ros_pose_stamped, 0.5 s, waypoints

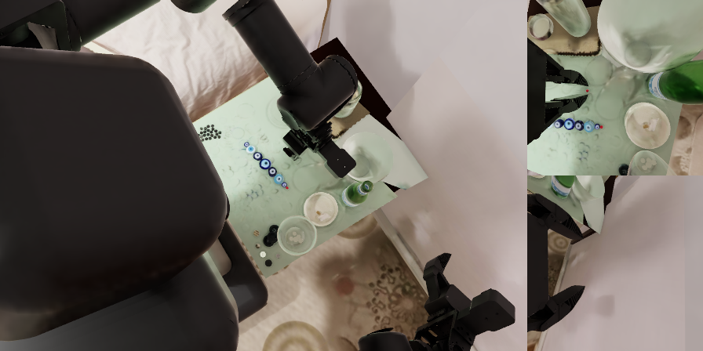R 469 -337 159, 78 22 -59, 27 -96 0, 94. L 345 71 17, 0 0 -100, -98 -19 0, 18. Camera 137 -102 986, 10 17 -98, 85 -52 0
right_pose: {position: {x: 0.4685, y: -0.3373, z: 0.1595}, orientation: {x: -0.882, y: -0.121, z: -0.450, w: 0.063}}
right_gripper: {position: 0.0943}
left_pose: {position: {x: 0.3447, y: 0.0705, z: 0.0166}, orientation: {x: -0.770, y: 0.638, z: 0.000, w: 0.001}}
left_gripper: {position: 0.0177}

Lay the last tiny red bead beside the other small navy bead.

right_gripper: {position: 0.0944}
left_pose: {position: {x: 0.3439, y: 0.0711, z: 0.0146}, orientation: {x: -0.770, y: 0.638, z: 0.001, w: 0.002}}
left_gripper: {position: 0.0000}
